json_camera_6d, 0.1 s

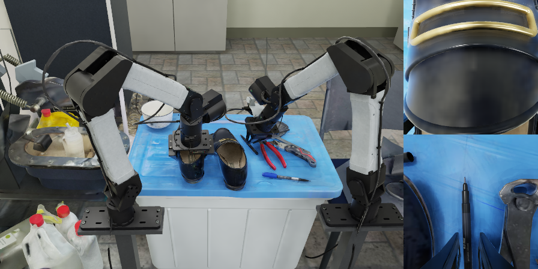R 165 19 1161, -32 56 77, 92 -2 40, 22. L -32 64 1034, -3 58 82, 100 -3 6, 80. Camera 702, 0 -82 -57
{"right": {"position": [0.165, 0.019, 1.161], "rotation": [-0.241, -0.829, 0.504, 0.916, -0.024, 0.400], "gripper": 0.022}, "left": {"position": [-0.032, 0.064, 1.034], "rotation": [-0.056, -0.817, 0.573, 0.998, -0.029, 0.056], "gripper": 0.080}}

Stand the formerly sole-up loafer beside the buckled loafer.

{"right": {"position": [0.161, 0.024, 1.164], "rotation": [-0.256, -0.831, 0.494, 0.911, -0.037, 0.410], "gripper": 0.022}, "left": {"position": [-0.035, 0.073, 1.035], "rotation": [-0.046, -0.810, 0.585, 0.998, -0.019, 0.052], "gripper": 0.098}}
